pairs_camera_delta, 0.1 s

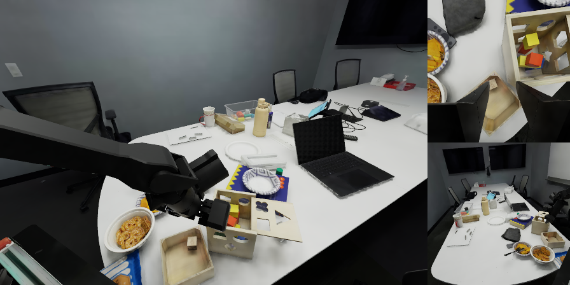R -45 195 440, 15 58 80, 94 15 -29, 38. Camera 567, -3 -85 -52

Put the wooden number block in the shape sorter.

position x=-27 y=+37 z=+14 rotation rx=+3.7 ry=-2.5 rz=-5.1 grip=+5
